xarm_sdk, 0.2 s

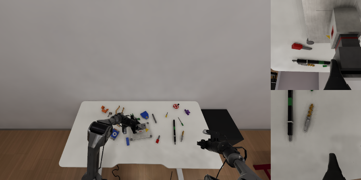R 220 -357 185, 41 0 -91, -17 -98 -8, 39. L 377 64 106, 10 -64 -76, 99 16 0, 36. Camera -49 76 1019, 67 2 -75, 1 -100 -2
right.set_servo_cartesian([220.0, -356.8, 184.8, -175.2, -23.5, -11.5])
right.set_gripper_position(328)
left.set_servo_cartesian([377.3, 63.7, 106.1, 179.8, 40.1, 98.9])
left.set_gripper_position(305)

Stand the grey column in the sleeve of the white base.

right.set_servo_cartesian([220.0, -356.7, 184.8, -175.3, -23.5, -11.6])
right.set_gripper_position(334)
left.set_servo_cartesian([378.3, 63.8, 102.9, 179.9, 40.4, 99.0])
left.set_gripper_position(242)
